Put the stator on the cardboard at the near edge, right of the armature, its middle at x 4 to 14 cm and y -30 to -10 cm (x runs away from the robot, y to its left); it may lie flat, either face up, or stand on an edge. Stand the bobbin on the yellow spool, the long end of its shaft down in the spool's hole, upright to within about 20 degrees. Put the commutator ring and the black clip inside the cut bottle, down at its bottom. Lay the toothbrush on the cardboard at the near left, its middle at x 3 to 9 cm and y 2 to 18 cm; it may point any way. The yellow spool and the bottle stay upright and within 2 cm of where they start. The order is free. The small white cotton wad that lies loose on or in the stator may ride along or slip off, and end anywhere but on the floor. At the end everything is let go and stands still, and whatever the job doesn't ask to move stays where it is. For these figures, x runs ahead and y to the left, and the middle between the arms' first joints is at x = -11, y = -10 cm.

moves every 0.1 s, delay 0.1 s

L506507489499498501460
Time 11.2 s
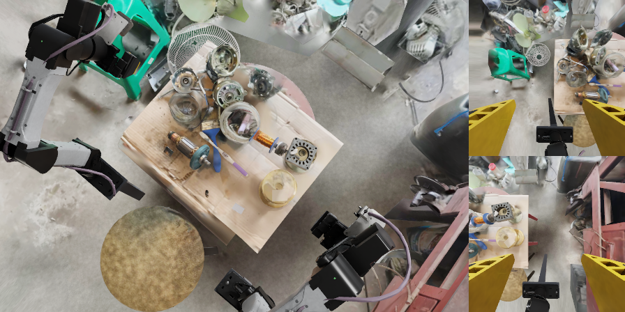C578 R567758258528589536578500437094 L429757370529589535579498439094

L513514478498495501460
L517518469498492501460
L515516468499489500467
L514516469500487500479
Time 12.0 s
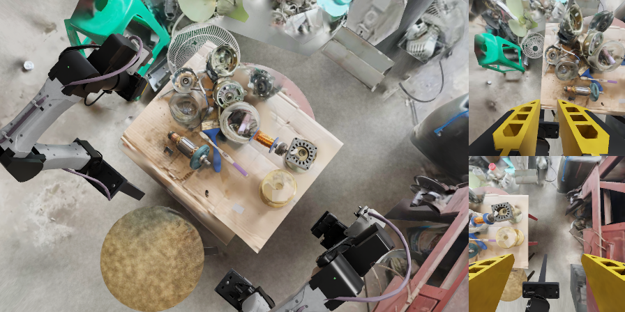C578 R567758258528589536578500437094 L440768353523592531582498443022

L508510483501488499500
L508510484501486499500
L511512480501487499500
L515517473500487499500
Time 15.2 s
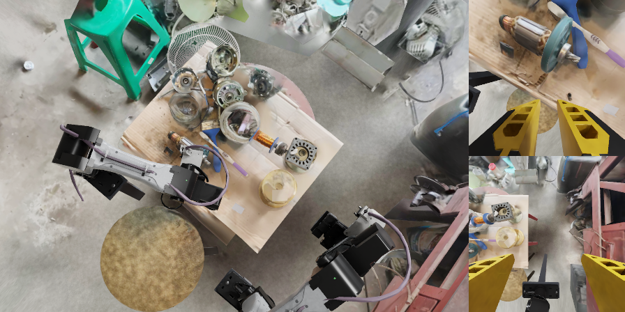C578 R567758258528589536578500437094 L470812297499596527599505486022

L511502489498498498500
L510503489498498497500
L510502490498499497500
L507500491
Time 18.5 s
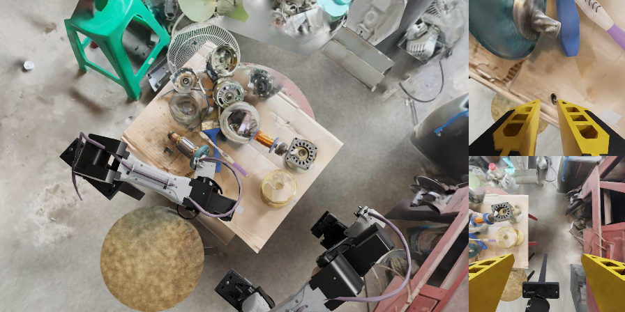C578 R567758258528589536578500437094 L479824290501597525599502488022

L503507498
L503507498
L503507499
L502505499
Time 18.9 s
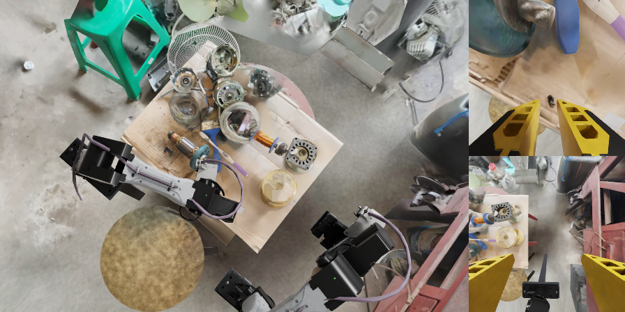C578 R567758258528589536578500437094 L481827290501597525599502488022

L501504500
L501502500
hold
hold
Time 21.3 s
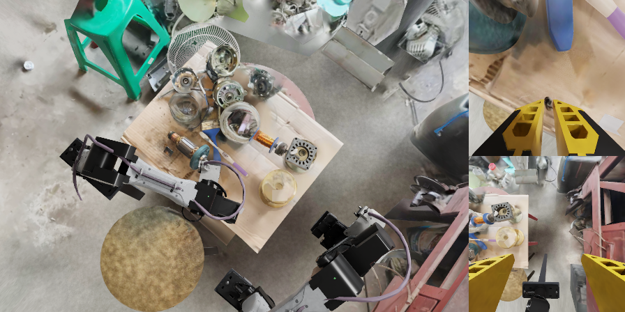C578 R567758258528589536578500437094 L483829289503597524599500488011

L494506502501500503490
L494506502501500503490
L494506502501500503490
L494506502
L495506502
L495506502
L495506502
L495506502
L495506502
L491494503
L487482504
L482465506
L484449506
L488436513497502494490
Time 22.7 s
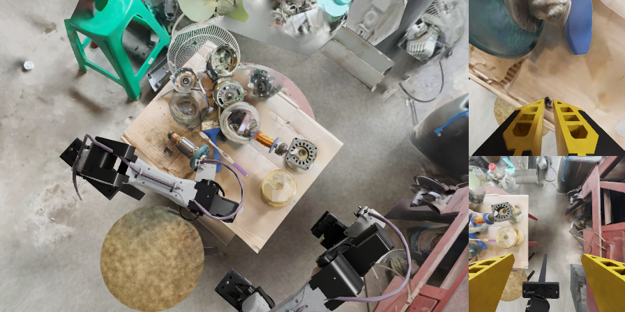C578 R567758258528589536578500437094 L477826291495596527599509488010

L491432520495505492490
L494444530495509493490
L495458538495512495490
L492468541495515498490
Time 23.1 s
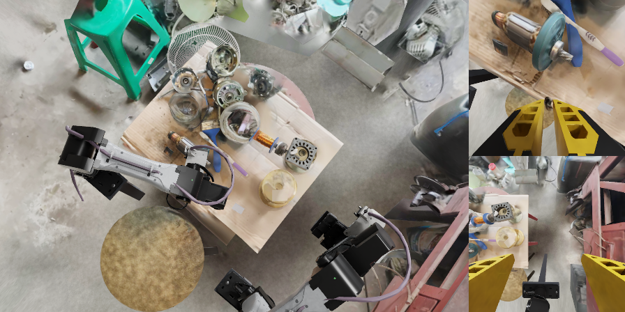C578 R567758258528589536578500437094 L474810297499597524599504485010

L487475542496517500490
L484479542496518501490
L484480542496519501490
L486485528497516500490
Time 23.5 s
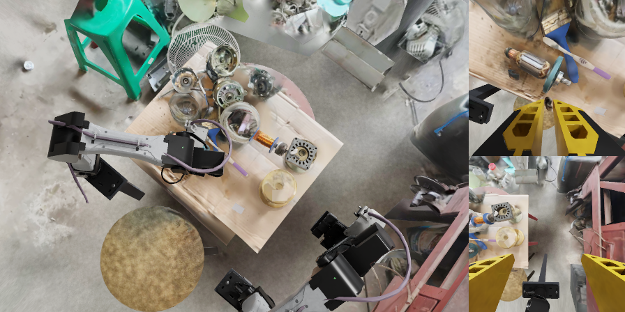C578 R567758258528589536578500437094 L472804311502598519597503475010

L486486528497516500490
L485487531497516500490
L484486540497516500490
L487487528498514499490
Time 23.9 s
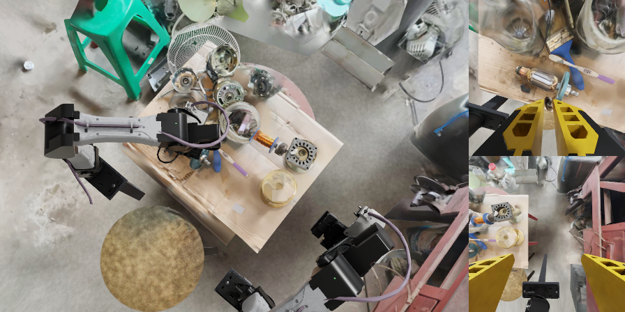C578 R567758258528589536578500437094 L470802322502599515593503465010

L487488527498515499490
L486489531497516499490
L485488539497516499490
L489488527499513498490
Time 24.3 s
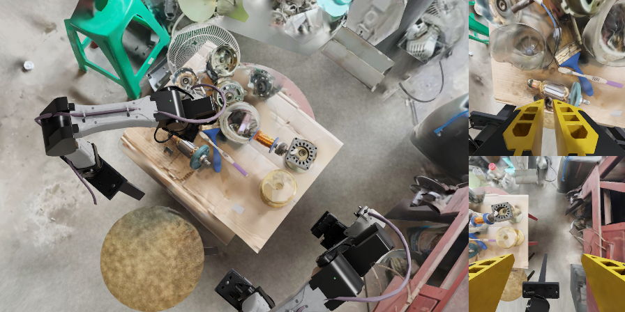C578 R567758258528589536578500437094 L466802334502599512589504456010

L492488526499515497490
L493489531498515497490
L492490540498515497490
L496504536498514498490
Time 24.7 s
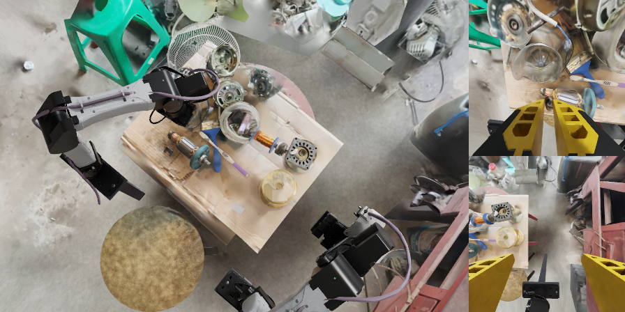C578 R567758258528589536578500437094 L463801344502600509585503447010

L499518528498514498490
L501516517499511498490
L499520508499508499490
L499523503499505500490
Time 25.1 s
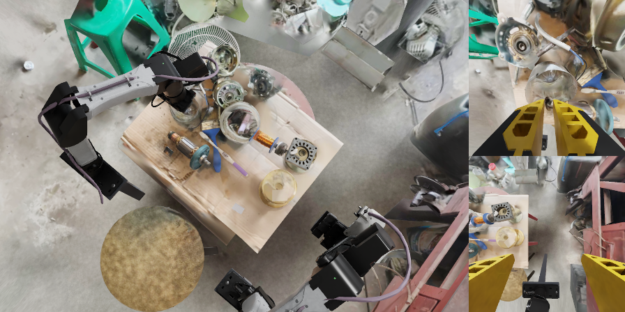C578 R567758258528589536578500437094 L463806354504600507580501440010

L498525501499504500490
L495517500
L496512500
L498510502
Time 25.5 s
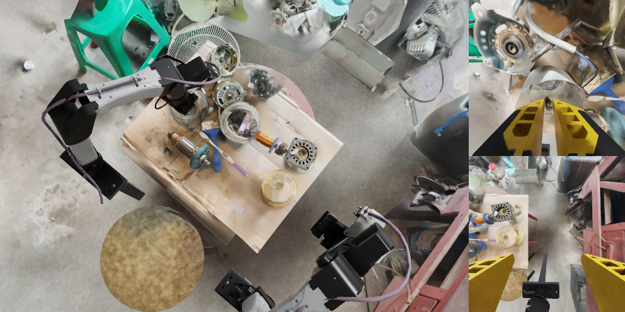C578 R567758258528589536578500437094 L464814354503600507578502437010

L497512501
L496512500
L496507500
L496505501
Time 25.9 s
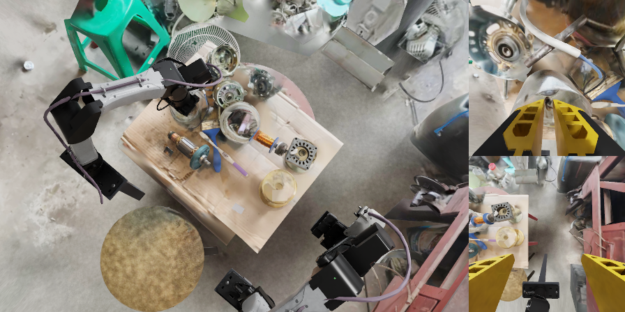C578 R567758258528589536578500437094 L464818355504600507578501437010

L497506501
L497507501
L496506500
L495504500
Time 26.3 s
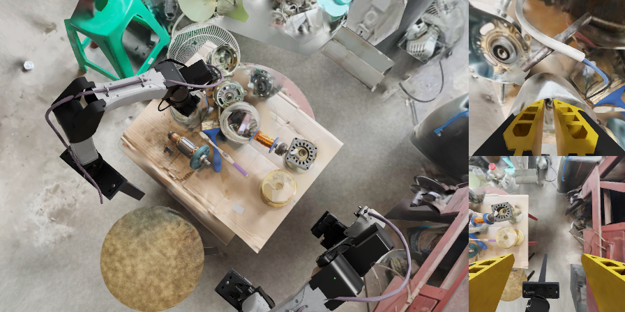C578 R567758258528589536578500437094 L465820355504600507578501437010

L496503501
L496502501
L496501500
L495500500
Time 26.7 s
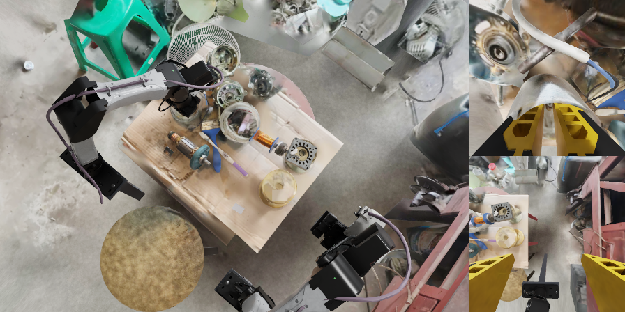C578 R567758258528589536578500437094 L465821355504600507578501437010

L496499500
L496499500
L496499501
L496499501
L496499501
L496499500
L496499501
L497498501
L498498501
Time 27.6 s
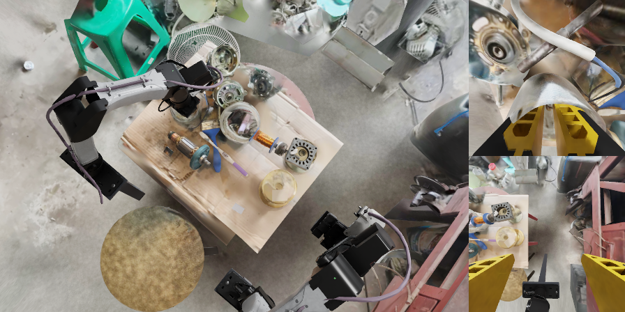C578 R567758258528589536578500437094 L464821355503600506577501437010

L498498501
L498498500
L498498500
L497498500
L498497501
L498497500
L498497501
L498497501
L498497501
L498497501
L498497501
L498497500
L499497500
L500496500
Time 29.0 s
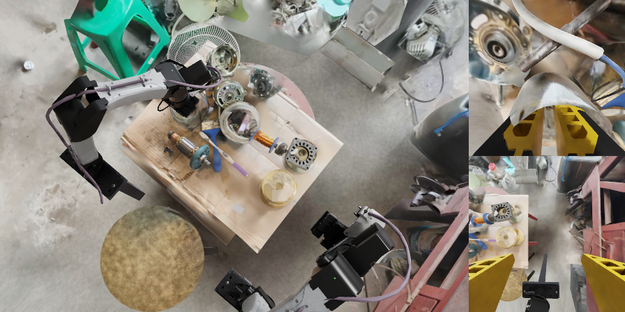C578 R567758258528589536578500437094 L464822355503600506577501436010

L501495501
L501495501
L501495501501500498514
L501495501501499498507
L501495501
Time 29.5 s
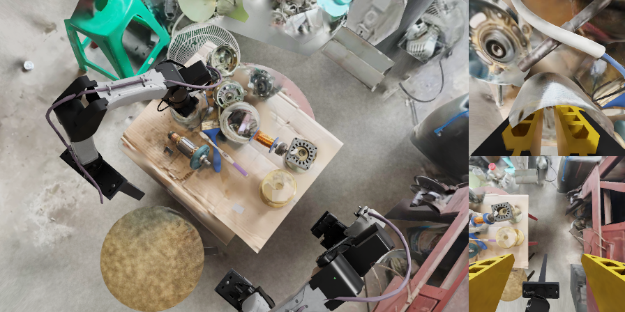C578 R567758258528589536578500437094 L464822355503600505577501436015

L501495501
L501495501
L501495501
L501495501
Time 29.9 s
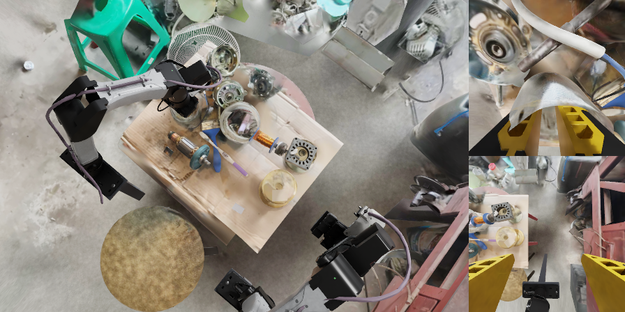C578 R567758258528589536578500437094 L464822355503600505577501436017

L501484501
L502474501
L503456502
L508441505502500497500
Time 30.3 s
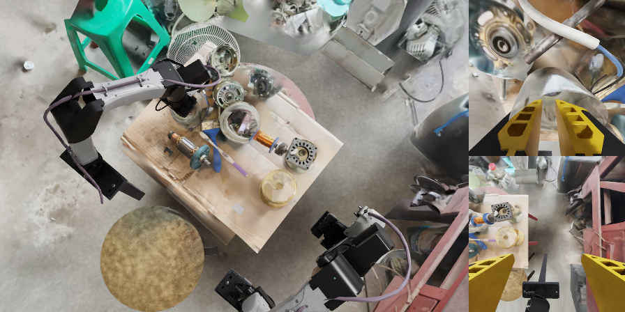C578 R567758258528589536578500437094 L462818354502600504577502436017

L503450493505501496500
L496466480506501497500
L488482471505501500500
L483499465505501503500
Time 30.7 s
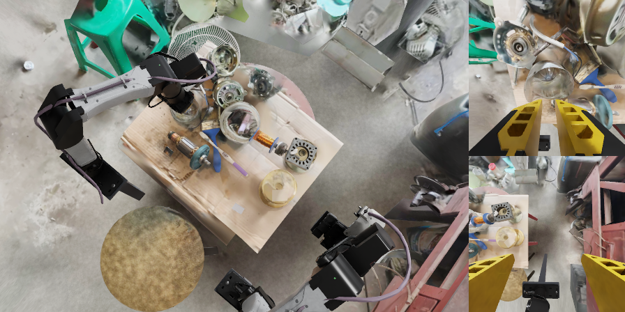C578 R567758258528589536578500437094 L463803351507599508576499435017

L480509465506500505500
L478513465507499505500
L486508478506498503500
L486507480507497503500
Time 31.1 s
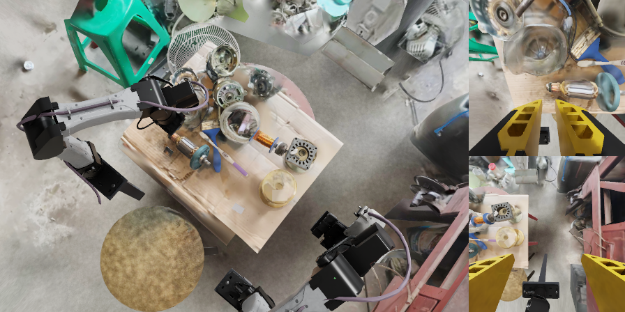C578 R567758258528589536578500437094 L456805337504599510574503433017

L486508478507498503500
L484510475507499503500
L487508480507498502500
L492505490506497501500
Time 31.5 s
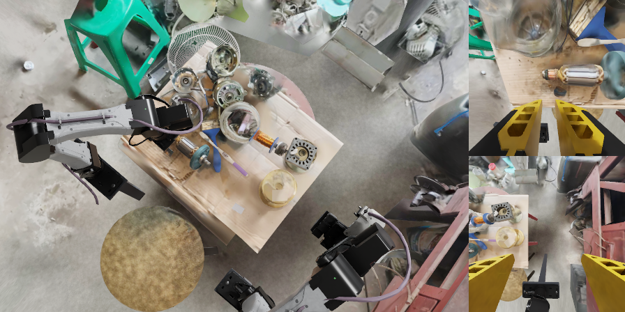C578 R567758258528589536578500437094 L451808328503599513573507432017

L493504492506497501500
L494504493506498501500
L493504492506499502500
L495503494505498502500
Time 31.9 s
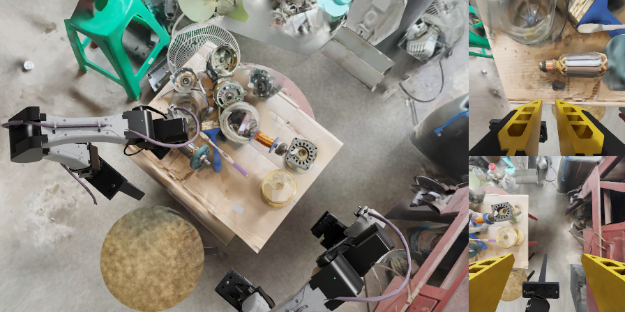C578 R567758258528589536578500437094 L449810324502599516573509432017

L495503496505498502500
L495503497505499502500
L494503496505499502500
L494502496505499501500
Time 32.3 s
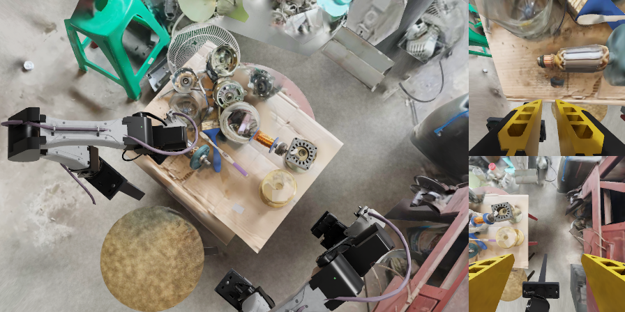C578 R567758258528589536578500437094 L448810321502598517573511433017

L495502498505499501500
L497501501504499501500
L498501502504499502500
L498501503504500502500
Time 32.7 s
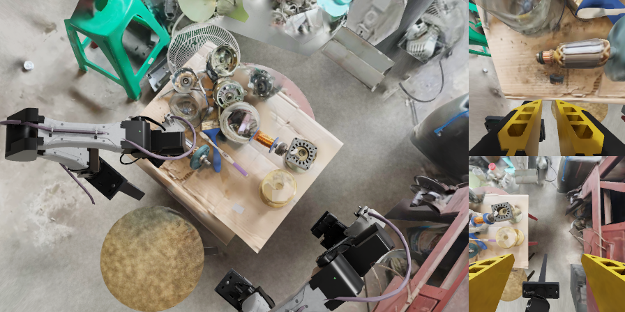C578 R567758258528589536578500437094 L447811319502598518574511433016

L498501503504500502500
L498501503504500502500
L498501503504500502500
L498501503504500502500
L498501503504500502500
L498501503504500502500
L498501502503500502500
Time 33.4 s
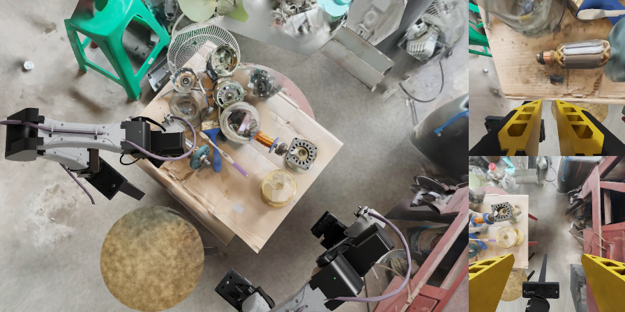C578 R567758258528589536578500437094 L447811320502598519574512434016

L498501502502500502500
L498501502
L498501502
L498501502
L498501502
L499501502
hold
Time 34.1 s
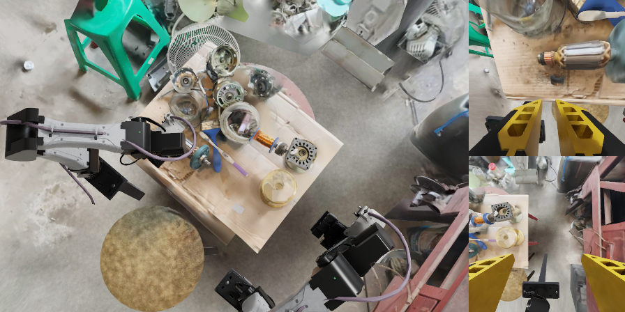C578 R567758258528589536578500437094 L447811320502598520574512434016

hold
hold
hold
hold
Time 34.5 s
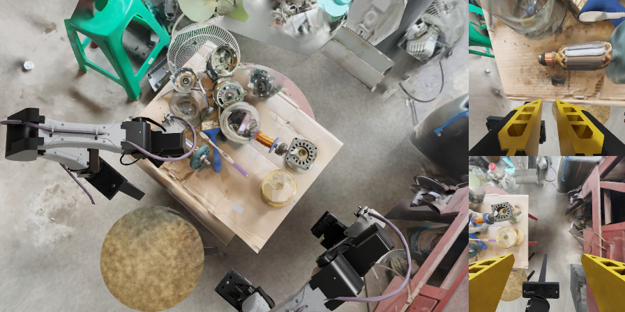C578 R567758258528589536578500437094 L447811320501598521574513434016

hold
hold
hold
L503505500500500500529
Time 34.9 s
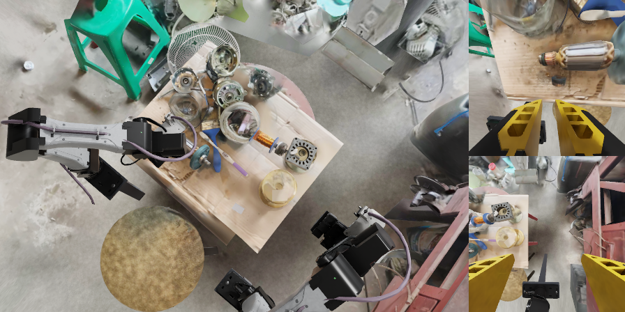C578 R567758258528589536578500437094 L447811320501598521574514434016

L505511500500500500529
L507518500500500500514
L507523501
L502518501
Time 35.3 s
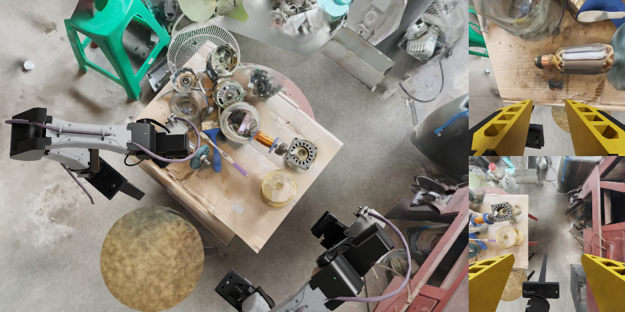C578 R567758258528589536578500437094 L449814320501598521574513434045

L500517501
L502517501
L501516501
L499515501
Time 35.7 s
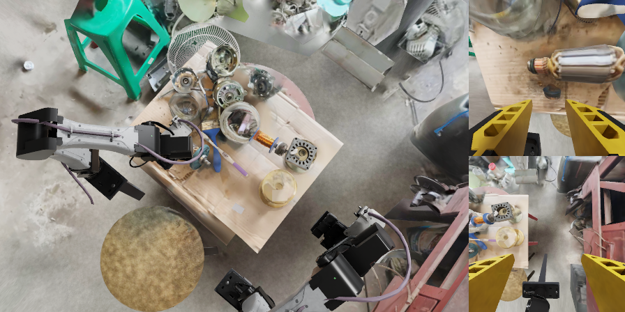C578 R567758258528589536578500437094 L451820321501598521574514434045

L499512501
L499512501
L498511501
L499511501
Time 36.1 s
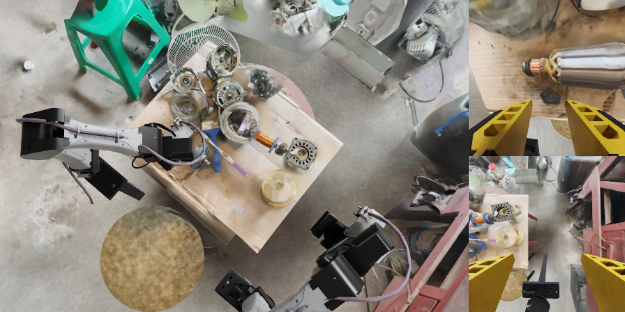C578 R567758258528589536578500437094 L451823321501598521574514434045

L499511501
L498509501
L497507501
L498506501
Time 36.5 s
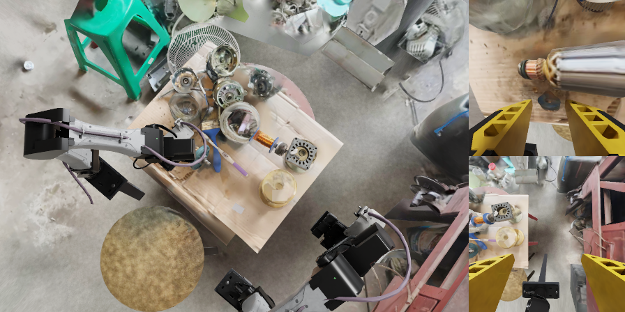C578 R567758258528589536578500437094 L451825321501598521574514434045

L499505501
L498504501
L498504501
L498504501
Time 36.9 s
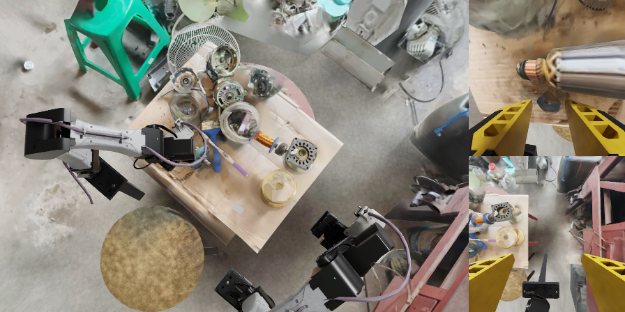C578 R567758258528589536578500437094 L452826321501598521574514434045

L498503501
L498503501
L498503501
L498503501
L498503501
L498503501
L498503501
L499503501
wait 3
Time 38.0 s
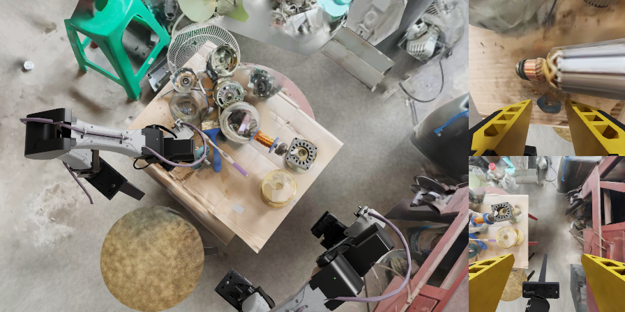C578 R567758258528589536578500437094 L451827321501598521574514434045

hold
L499500500500500500460
L499500500500500500460
L500500500500500500473
L500500500500500500472
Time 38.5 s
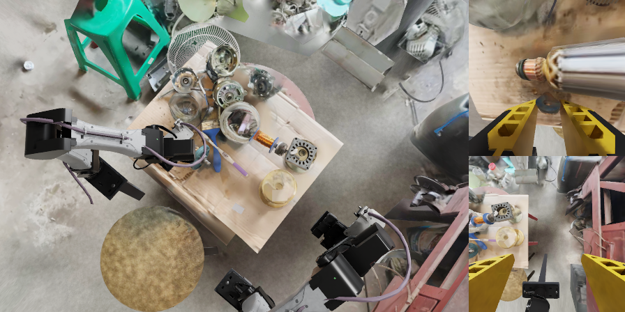C578 R567758258528589536578500437094 L451827321500598521574514434028

L500500500500500500472
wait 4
L500488500
L500477500
L503456500
L513437500500500494490
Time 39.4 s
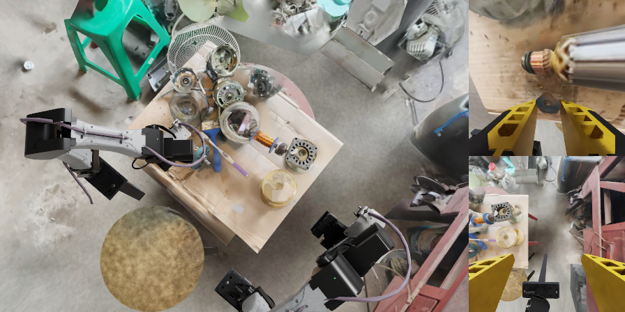C578 R567758258528589536578500437094 L448825320494598521573519434028

L519427505500500491490
L518427510499500491490
L518448524497500492490
L519467533496500492490
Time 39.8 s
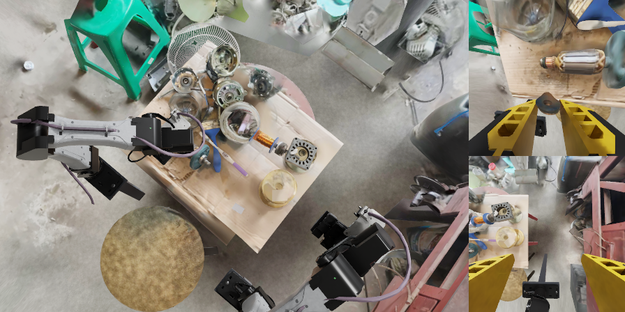C578 R567758258528589536578500437094 L451805323496598521574517435028

L516481537494501494490
L512488524494503496490
L513491524493504497490
L516491528492504495490
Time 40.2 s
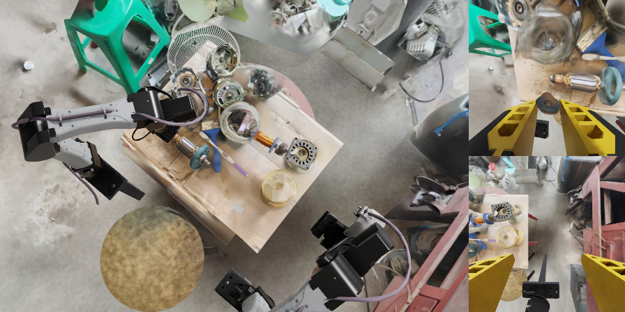C578 R567758258528589536578500437094 L453801335498598518578513438028

L519491536492503495490
L516491526494504495490
L519498524494505494490
L520505526494504493490
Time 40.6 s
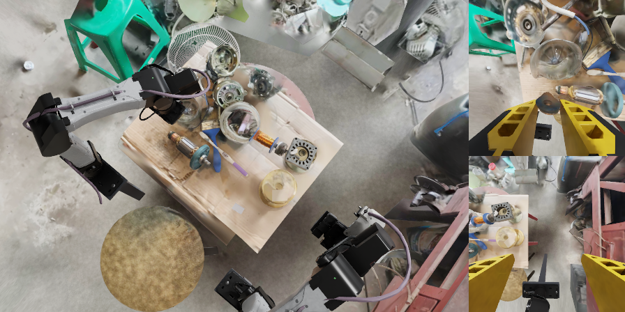C578 R567758258528589536578500437094 L456801346498599512579509439028

L520507527494503494490
L516515517495503495490
L517518508497503494490
L514519503498503495490
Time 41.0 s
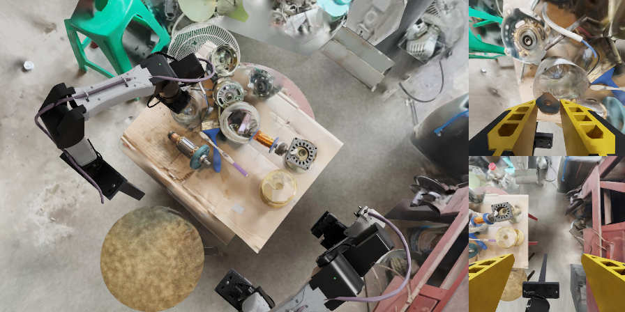C578 R567758258528589535578500437094 L460807354501600509579504438028

L505522498496502499490
L503520497496502500490
L504516498497501499490
L504512498497501498490
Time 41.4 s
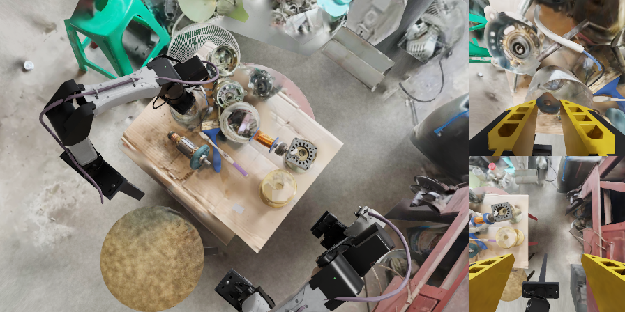C578 R567758258528589535578500437094 L462814355503600509578504437028

L503508497497501498490
L502507497497501499490
L503508498497501499490
L504509498497501498490
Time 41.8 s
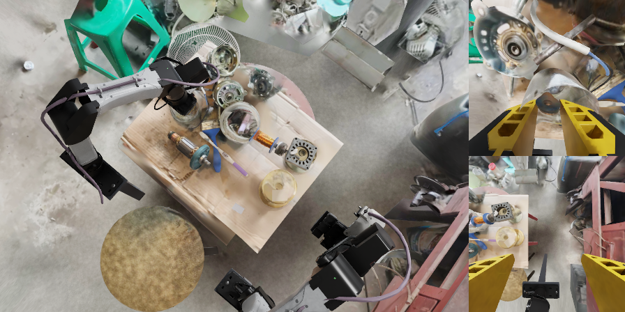C578 R567758258528589535578500437094 L463817356503600509578503437028

L503508497497501499490
L502505497497501499490
L503504497497501498490
L503503498497501498490
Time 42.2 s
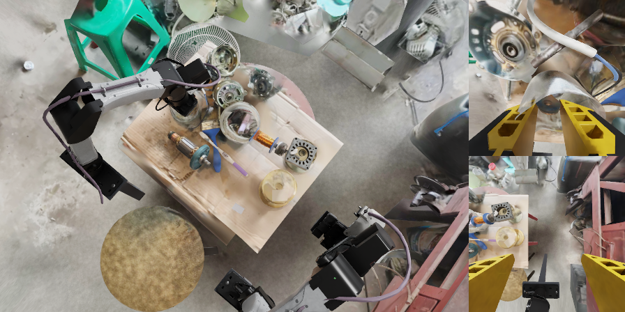C578 R567758258528589535578500437094 L463819356503600509578503437028

L502502497497501498490
L502501497497501498490
L502501497497501498490
L502500498498501498490
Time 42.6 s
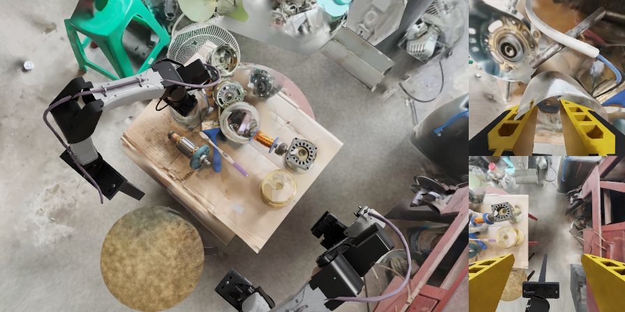C578 R567758258528589535578500437094 L463820356503600508578503437028

L502500498498501498490
L502500498498501498490
L503499498498501498490
L503499498498501498490
L502499498498501498490
L502499498498501498490
L503499498498501498490
L503499498498501498490
L503499498498501498490
L503499498498501498490
L503499498498501498490
L503498498
